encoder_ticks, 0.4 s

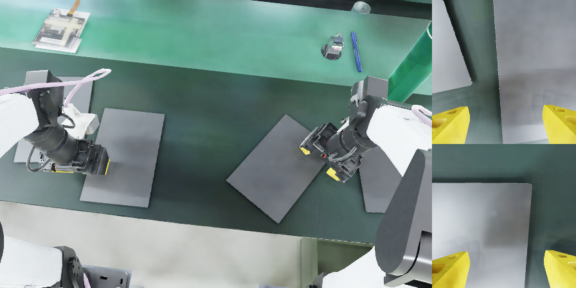R joints -8 101 60 -45 -9 28, 310 -248 22, 9 14 -99, -57 -80 -17, 60. L joints 13 90 49 -53 8 13, 229 261 26, -2 -14 -99, 0 -99 14, 60. Camera 5 -11 709, 42 0 -91, 10 -99 5
1957,3192,2730,1533,1948,2362,60,2200,3069,2607,1450,2136,2200,60

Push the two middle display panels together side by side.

1959,3201,2730,1538,1951,2364,60,2200,3075,2588,1484,2155,2200,60
